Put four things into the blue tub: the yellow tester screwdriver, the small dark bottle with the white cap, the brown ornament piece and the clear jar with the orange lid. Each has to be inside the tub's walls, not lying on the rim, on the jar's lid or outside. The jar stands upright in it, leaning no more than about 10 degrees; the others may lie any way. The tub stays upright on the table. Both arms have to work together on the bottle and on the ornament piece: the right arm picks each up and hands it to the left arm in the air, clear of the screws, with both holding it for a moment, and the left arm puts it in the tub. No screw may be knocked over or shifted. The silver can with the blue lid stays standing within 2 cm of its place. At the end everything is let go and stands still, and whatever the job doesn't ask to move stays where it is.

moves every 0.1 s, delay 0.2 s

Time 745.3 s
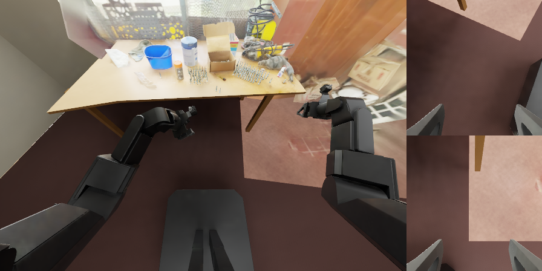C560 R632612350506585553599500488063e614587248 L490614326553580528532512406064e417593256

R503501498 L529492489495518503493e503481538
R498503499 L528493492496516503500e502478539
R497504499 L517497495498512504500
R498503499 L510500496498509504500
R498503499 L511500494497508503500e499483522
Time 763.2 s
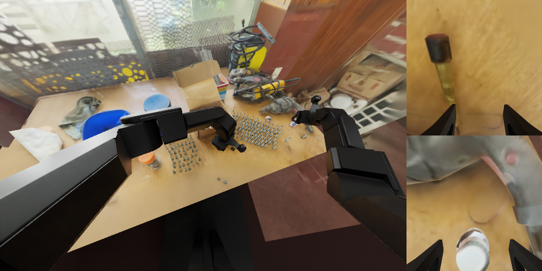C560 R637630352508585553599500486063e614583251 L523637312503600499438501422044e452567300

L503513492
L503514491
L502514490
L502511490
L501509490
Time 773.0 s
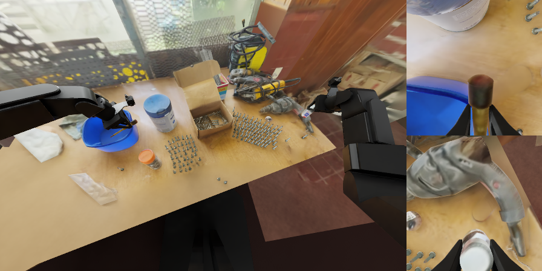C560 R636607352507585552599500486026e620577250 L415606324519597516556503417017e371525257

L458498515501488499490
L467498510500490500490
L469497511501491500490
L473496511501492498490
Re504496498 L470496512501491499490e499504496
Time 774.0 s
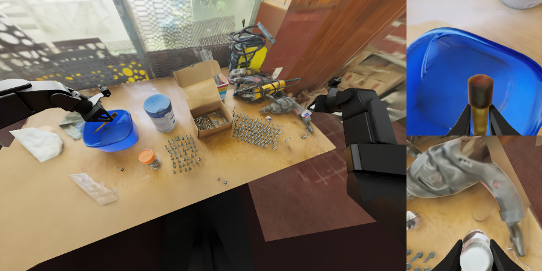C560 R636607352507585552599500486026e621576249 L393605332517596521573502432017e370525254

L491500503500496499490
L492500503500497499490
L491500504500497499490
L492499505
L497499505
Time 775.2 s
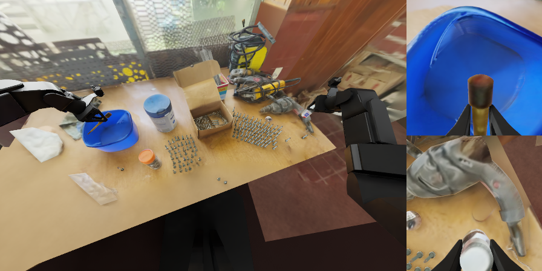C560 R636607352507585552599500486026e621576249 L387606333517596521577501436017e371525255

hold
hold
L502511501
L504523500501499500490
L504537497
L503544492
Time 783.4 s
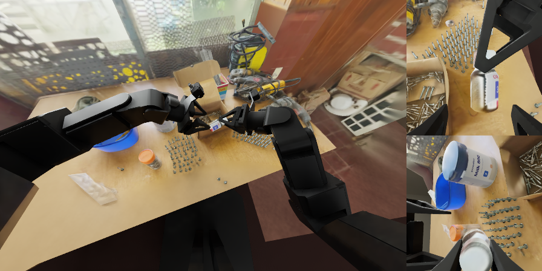C560 R515582313422549539556582511026e593598246 L504580311581556516519500402059e392556277

hold
L507506500
L512510500
L515511499
L509508501
L506506502500500501500
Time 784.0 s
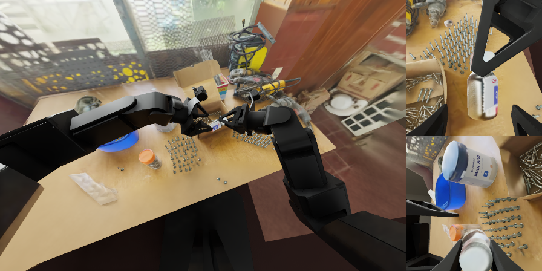C560 R515582313422549539556582511026e593598246 L508583310581556515518501402059e394557278

L506506502
L508506501
L507506501
L505506501
L505506502
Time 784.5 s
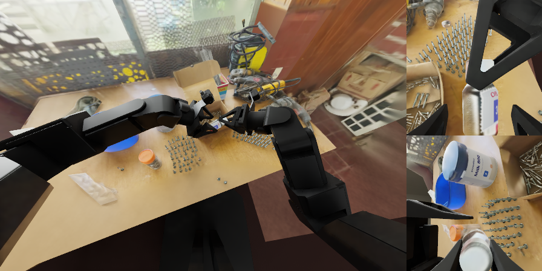C560 R515582313422549539556582511026e593598246 L511585310581557515518501402059e398560280

L505505502
L503504501499500501460
L501502501499500501460
L500500501500500500460
L500499502500500500467
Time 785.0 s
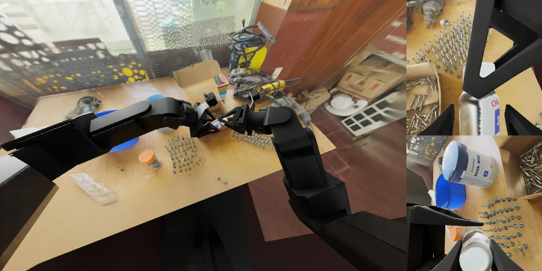C560 R515582313422549539556582511026e593598246 L513587311581557515518501402034e399561281

L499500502500499500467
L499499502500499500467
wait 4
R500501500500500500540
R500501500500500500540
R500501500500500500535
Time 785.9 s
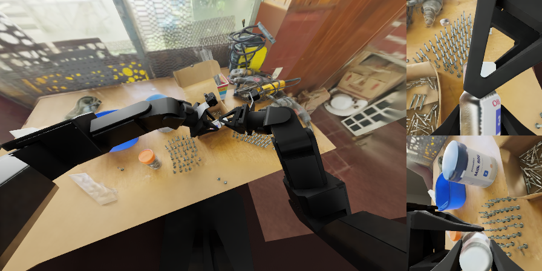C560 R515582313422549539556582511028e593598246 L513587311581557515518501402034e400561281

R500500500500500500514
hold
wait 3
R509494502 L488500498
R519488503 L475501496
R529488509500501497500 L462504499499499502490
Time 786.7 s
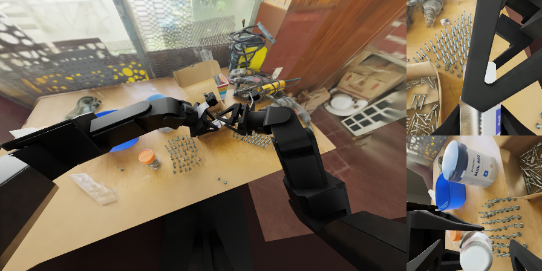C560 R516581313422549539556582511064e595597246 L512587311581557515517501402034e397560279

R533493512499501495500 L459505501499499503490
R532496513499501495500 L462504502500499503490
R532505516498502493500 L461505505499499503490
R531515517496502491500 L460506507499498504490
R531518519495502490500e528477509 L459508512499497505490
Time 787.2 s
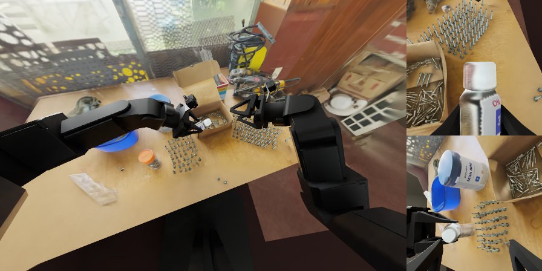C560 R530578318426554539562578510064e603592249 L495589309579560512515501401034e387553272

R522514514496502493500e523480508 L471505510500498504490
R522516513496501491500 L471504512500498504490e490492488
R521519511494500491500 L467502512501499504490e489490487
R526522515494501490500 L458504516500496504490
R522516513496502492500 L467507510499497504490
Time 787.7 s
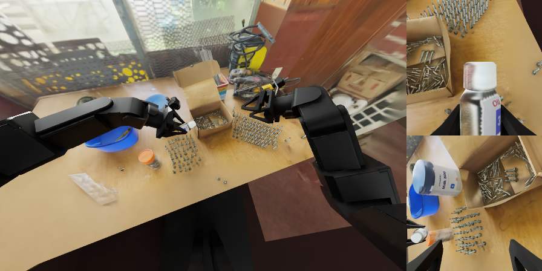C560 R541583325434564538571570504064e613584251 L482592311575565511515500401034e381548267

R521517512495501492500e516481507 L470505510500497504490
R522519512495500491500e517477509 L468504509500499504490
R532521516494502489500 L458505512500498505490
R523517511495502493500 L465503515501496504490
R520518510495501493500 L468502514501497504490
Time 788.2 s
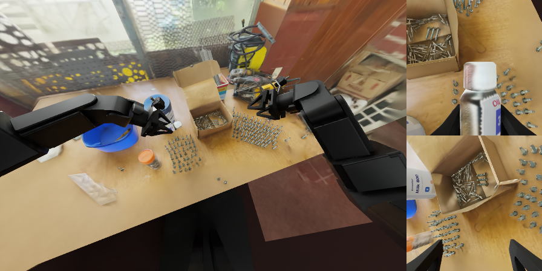C560 R552589332444575535580560499064e619575255 L467595313571570510515499401034e377543261

R524520512495501491500 L466501512501499504490
R532521517495502489500e512476512 L457503516502498506490
R524516512496502492500e511479510 L465501514502497505490
R525517510495501492495 L468500513501497504490
R524520511494501491495 L466501512501499504490
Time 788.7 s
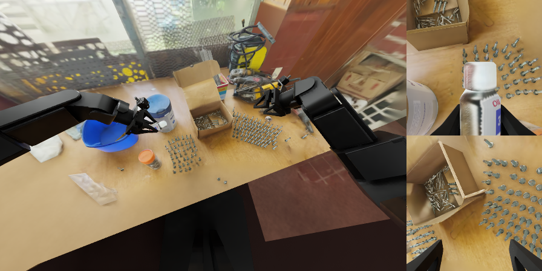C560 R565596339456584532588548494064e623568260 L450599317565575510517499401034e374538258

R530523514493502489500 L457503516501497506490
R524516511496502492500 L466500514501496504490
R525517510496502492500 L467499514502497504490e498498495
R527521511495501491500e503483512 L464501512501499505490e498500496
R532523515494503490500e502481516 L459503514501497504490
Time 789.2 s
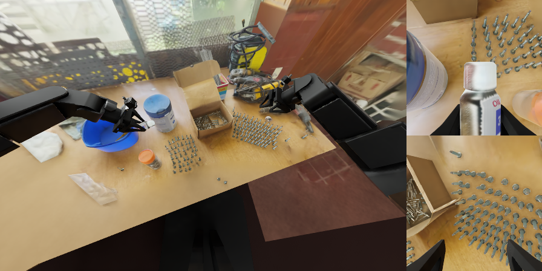C560 R574602346467590528593536491059e625562264 L436601319560579508514499401034e373536256

R527516509495503492500 L470507508499497503490
R525519508495502491500 L471505508499497503490
R525524509494501490500 L466504508500499504490
R530525514494503490500 L459505512501498505490
R519519509496502493500 L472499512501497502490
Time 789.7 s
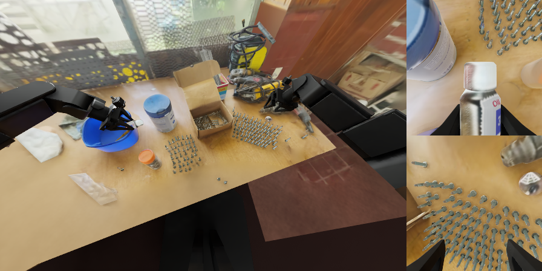C560 R585608351480595523596524487059e625557269 L422604321556583508515499401034e372535256

R516521506495501494500 L475497513501497502490
R516522506495500493500e493493515 L477498511501499502490
R517521508495502493500e492492517 L476499514502498502490
R514517506496501494500 L481499512501499502490
R510515504497501495500 L488498510e502492508
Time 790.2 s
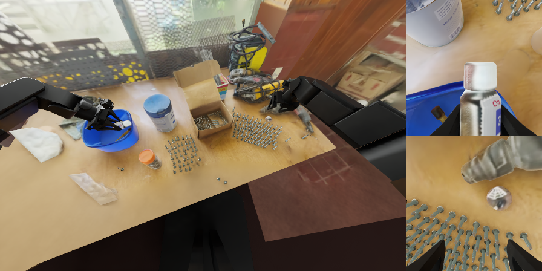C560 R596616357493598518598510484059e622555275 L405607323549587508517500401034e373535256

R507515501497500496500 L491497510e501489508
R506512502498500496500 L488499504500500503490
R506510502498501496500 L488501503
R504509501498500497500 L490500504
R504509501498500497500 L491499505
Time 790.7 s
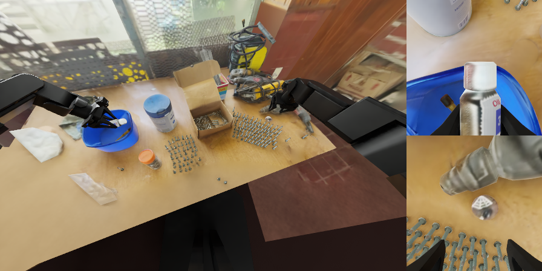C560 R600620359498599515598505482059e619554279 L401607326548587508517500401034e373533259

R505509501498500497500 L491499505501500502490
R505509501498500497500 L493499504e501490506
R503507500e497496506 L498498504e501490506
R501506499e498496505 L497498502
R500504498 L499497502
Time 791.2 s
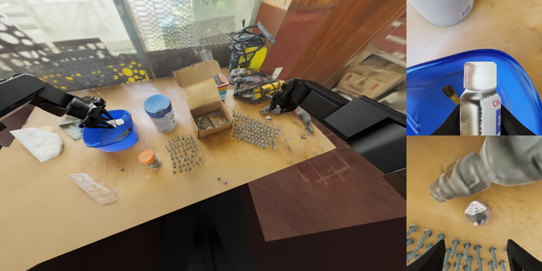C560 R602623361502599515598501481059e618553281 L398609326546588508516500401034e374532260

R502503498 L498496503
R502504497 L498496503
R501504498 L498496503
R501503498 L498497502
hold
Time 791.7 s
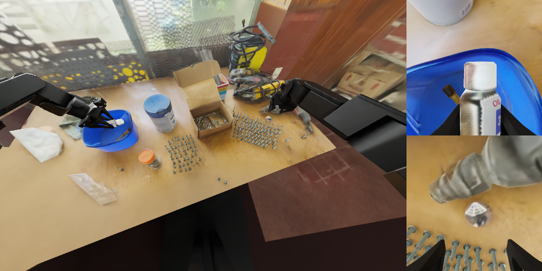C560 R602623361502599514598501482059e617553281 L398608327547588508517501401034e374531261

hold
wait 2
R500511501 L498511500
R501522501 L497522500
R501533499 L497536497
R499539497 L503545494497500500490
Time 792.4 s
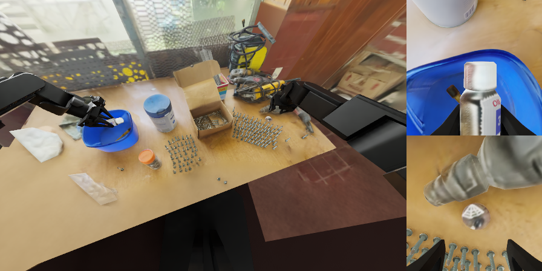C560 R603626362503599515598500482059e616553282 L395609328547588512518503402033e374531262

R500538493497500500500 L507545491495501500490
R502534490496501500500 L505540492496501500490
R503528490497501500500 L503533495
R501523491 L503532493
R498521491 L504529492497501500490
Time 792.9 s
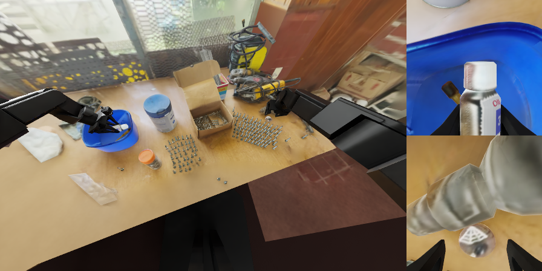C560 R603636364503599516598500482059e611557285 L394623329547588512519503402033e377536266

R497520491497500501500 L505524493
R497517491497500501500 L505521493
R498513491 L505520493
R499511491 L506520493
R498510491 L506519493
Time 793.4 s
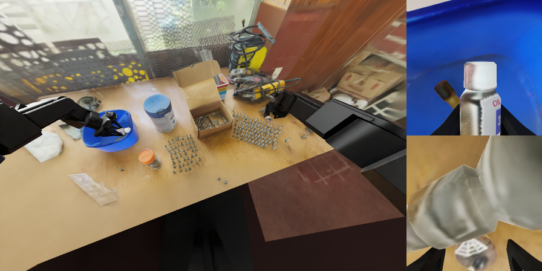C560 R604639364502599516598501482059e609558286 L394630329547588512519503402033e380540268

R498510491 L506518493
R498510491 L506518492
R498508493 L506517492
R498504497 L506514492
L506511493
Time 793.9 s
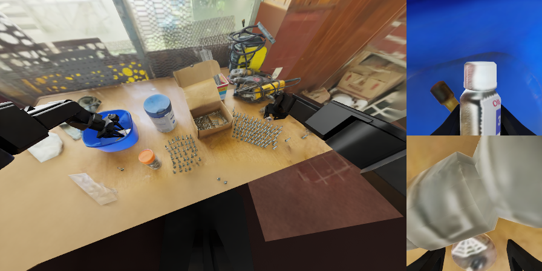C560 R603641362502599514598500482059e609558286 L394633329547588512519503402033e381541270

L506510493
L506510493
L505508495
L503504498
hold
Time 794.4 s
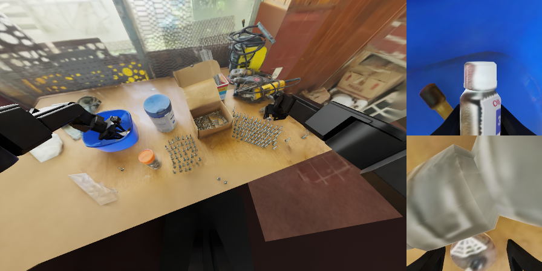C560 R603641362502599514598500482059e609559286 L395636327547588510518501402033e382543270

hold
R498501499
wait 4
R500502499500500500460 L500500500500500500516
R500502499500500500460 L500500500500500500516
R499502499500499500460 L500500500500500500515
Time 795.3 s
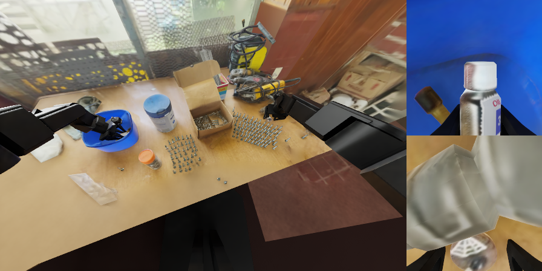C560 R604641362503599514598500481046e609559286 L395636327547588509518501402034e382543270

R499502499499500500460
R499502499499500500460
R498501500500500500460
R497501500
R498489498 L500489500
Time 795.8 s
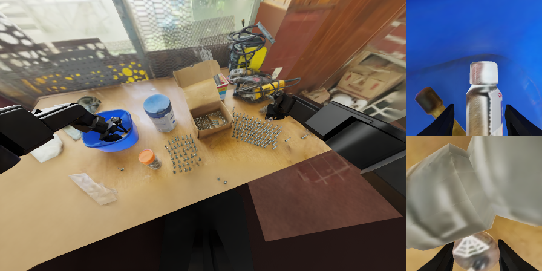C560 R604641362502599514598500482041e610558285 L395636327547588509518501402047e381542269

R499477496 L500477500
R498456497 L506458502
R505439498503499499490 L505443505504499497500
R493439495504497505490 L515435508506500493500
R479443494505496512490 L525437507507501490500
R473455494506496515490 L531451503506502490506
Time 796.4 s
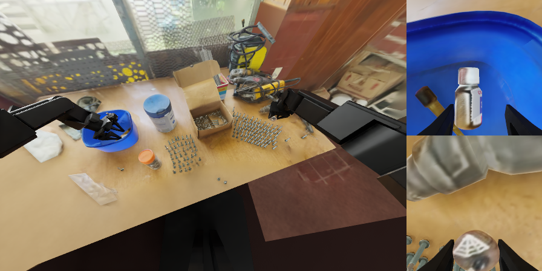C560 R602628355500600509598501481041e617555280 L398622324549587507520497402047e377538264

R476468490505497513490 L529461500505502492506
R479480484502498512490 L528468497504501492500
R488486491501498507490 L516478497503501495500
R489481494503499507490 L517485494502501497500
R485478492503499511490 L525486493502500496500
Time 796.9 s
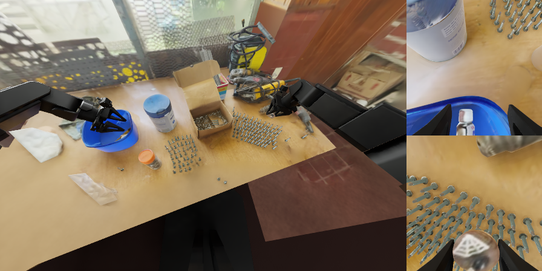C560 R588617349477597511596524487041e625554272 L413605324562577511518500402052e373533257

R480477486503498513490 L535483489502502493500
R491484493502499507490e509493492 L522489491501502495500
R490483493502499506490e508492493 L521491490501502496505
R487481491502499508490 L526489491501500495505
R480476489503497512490 L535487486501501493500
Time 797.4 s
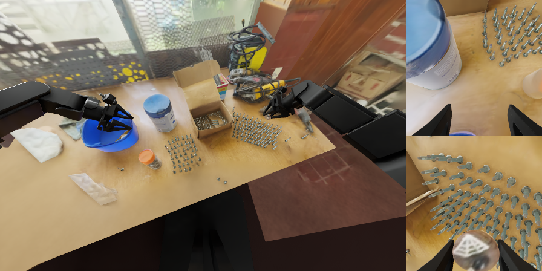C560 R579612342460591510590541488041e627555267 L424600323568572514520501402054e372532255

R489484493502498507490 L523493489500502496500
R492486493502499506490 L522493488500502496500
R486481492503499510490 L528490491501500494500
R480480487503498513490 L537488486501502493500
R490486493502499507490 L524492488500503496500
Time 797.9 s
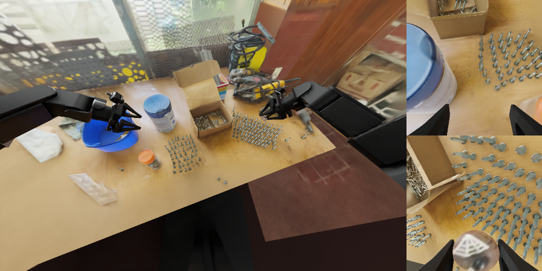C560 R569606337444582509582557491041e629556263 L438595321574565516521501402056e371533254

R490486495502499506490 L525491489500502495505
R483481494503499510490 L530490491501500493505
R476481489502498513490 L540488485501503492500
R487487493502499507490 L529491489500503495500
R485487495503499507490 L530490491501503494500
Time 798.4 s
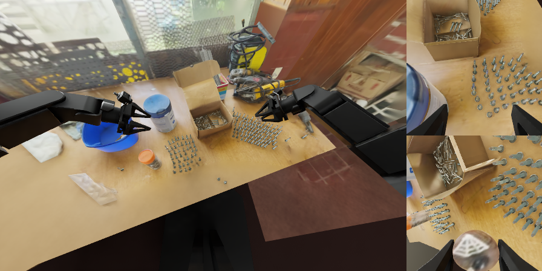C560 R560601331430571506570571493041e629559259 L451592317579558517521501402060e372534254

R478483493503498511490 L532488492501501493500
R471484489502497514490 L541487487501502492500
R482489494502498508490 L530489489501503494500
R484488495502499507490 L529489488501503494505
R480484495502499510490 L531488492501500493505
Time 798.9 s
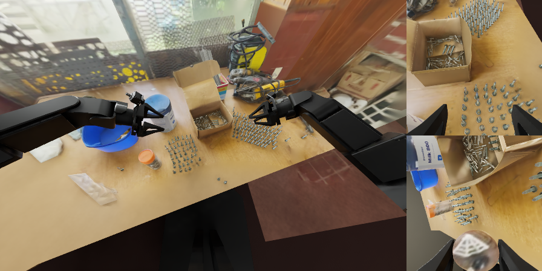C560 R550598326419559505559581495041e628564256 L463589315584552518520501402060e373538256

R471483489502497514490 L542486486501502491500e509522506
R480489493502498509490 L530489488501503494500e507517504
R482489495502499508490 L528488491501502493500
R478485496503499510490 L530487496502501493500
R469485491502497513490e479529493 L540487492502502491500
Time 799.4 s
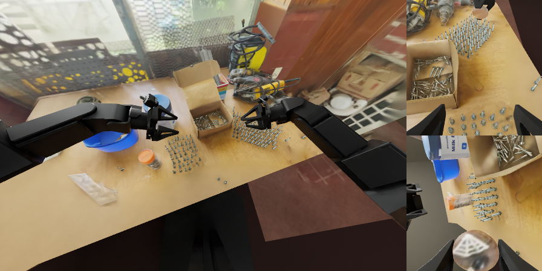C560 R539595322410544503544590496041e623571254 L477586311588543518520500402064e377546259

R480490493501498509490e482525493 L529489491501502494500
R480489496502500509490 L525494494501502495500
R478487495503499511490 L528496499502500494500
R472486493503498513490 L535498498502501492500
R470489492501498512490e471528493 L529499497500502493500
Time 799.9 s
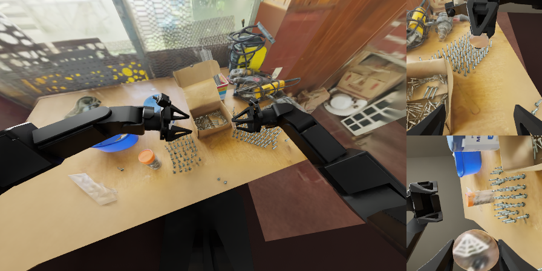C560 R527591317403526500526597499041e615581251 L491583310592534519520501402064e382552263

R478491494501499510490e473525492 L517500500500501497500
R483490498502500509490 L511501503501500498500
R488492498502499506490 L509501503e508512501
R493493502502500504490 L507502501e507511499
R493495501501500504490e485511496 L504500502
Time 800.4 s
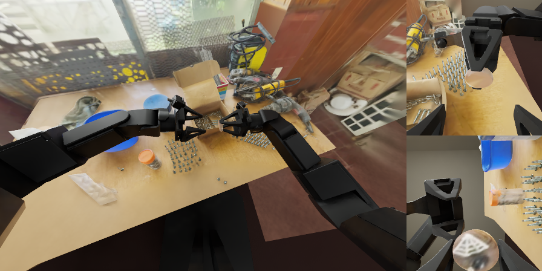C560 R514588313400509496509600499041e604591249 L502583309595527517517501402064e387560267

R494496500500500503490e485511495 L500498504
R495496502501502503490 L499497504
R498496503502501502490 L499497503
R498496503501501502490 L500497503
R496496503501501502490 L500497503
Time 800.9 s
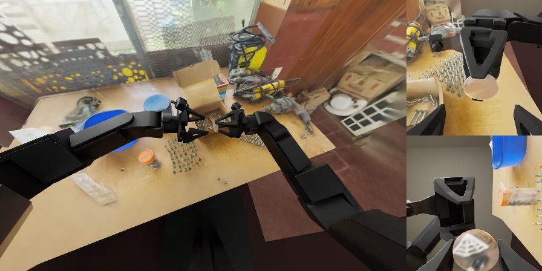C560 R510586311400502495502600499041e599595247 L503584309595527517518500402064e389562267

R499498503 L500498502
R502499504e494503499 L500498501
R504499504e496503499
R503498505
R504499505
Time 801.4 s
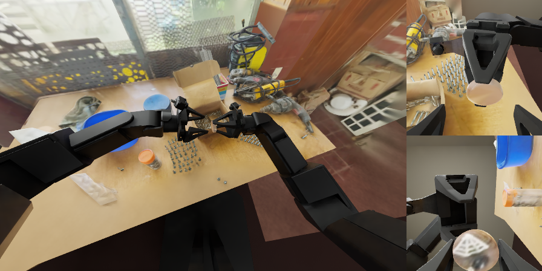C560 R508586310400499495499600500041e597596247 L503583310595527517518500402064e389562267

R505498505
R504499505
R503499504
R501499503
R501499502
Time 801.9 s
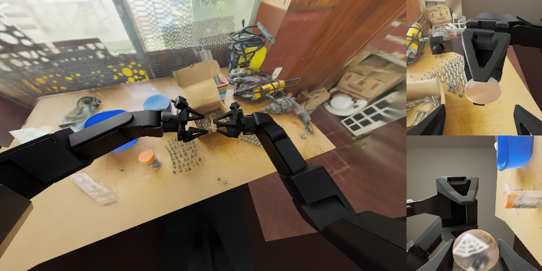C560 R508586311400499495499600500041e596597246 L503583310595527518518500402064e389562267

hold
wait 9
L507502501500500499500
L513503502
L517504501
L511505501
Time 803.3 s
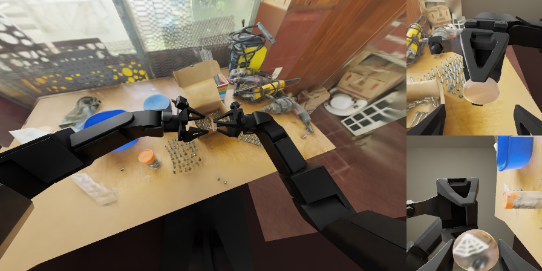C560 R508585311400499495499600500041e596597246 L504583310595526517518500402064e389563267

L507506501
L506507501
L508506500500500500500
L509506499
L508507499
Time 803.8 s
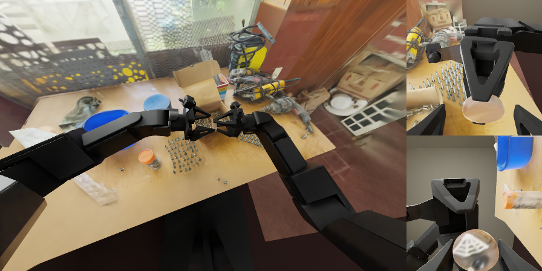C560 R508585311400499495499600500041e596597246 L509583311595524518518501402064e394566270

L508508498
L505507498499500500460
L502506498499500500460
L500507498499500501460
L499507499499500501460
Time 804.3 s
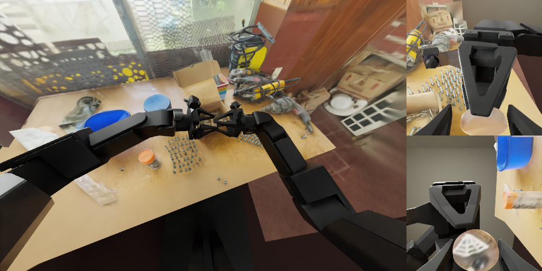C560 R508585312400499496499600500041e596597246 L512583311596523518518501402040e396567271

L499507499499500501460
L499507500499500501460
L499506500
L499505500
L499505499
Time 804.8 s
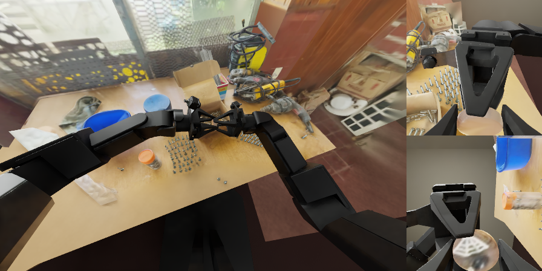C560 R509586312400500496500600500041e596597246 L512584311596523518518501402040e396568271

L499504499
L499504499
L499503499
L499503499
L500503500
L500503499
L500503500
L500502499
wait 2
R500500499500499501524
R500500499500499501524
R500500500500500500523
R500500501500500500505 L501493501
L501491501
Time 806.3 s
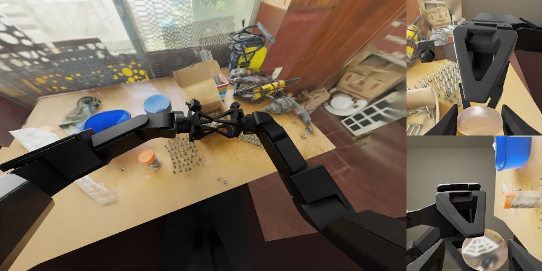C560 R509586312400500495500600500064e596597246 L512587311595525518518500402040e396568271

L501491501
L501492501
R511500502 L488494500
R522500504 L476495498
R531501503500504499500 L462499501499496503490
R535501501500507499500 L459500503497493504490
R531503495499506499500 L464498498497494503490
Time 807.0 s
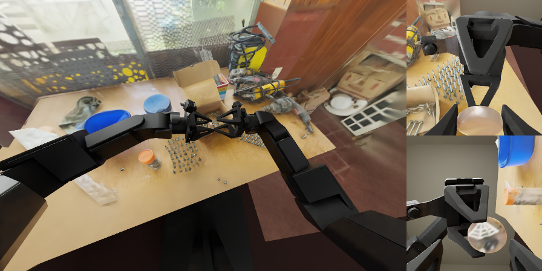C560 R514584312400499495499600501064e599596244 L505586311595526518519500402040e391564267

R525502487499508499500 L465498499496492503490
R523497484500511499500e505504460 L463499502495490504490
R522496478500511500500e501505453 L462499502495490505490
R514498485500508500500 L476498501497494503490
R513497485500508500500 L476497501498494503490e488490483
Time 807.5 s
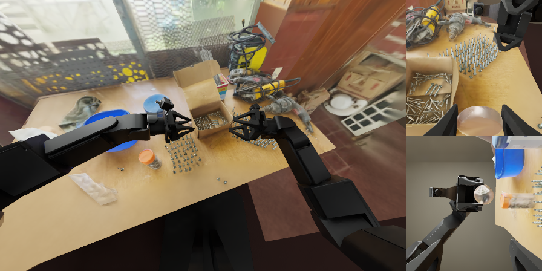C560 R526584309400499509499600500064e605594233 L488587312590534529533494406040e381556258

R518495484501511499500 L471498503495491503490e487488480
R521497476500512499500e496500451 L463500503495490504490
R522497475499511499500e493499450 L461500506496490506490
R523493479501513500500 L463500507494489505490
R520493479501513500500 L466500505495490505490
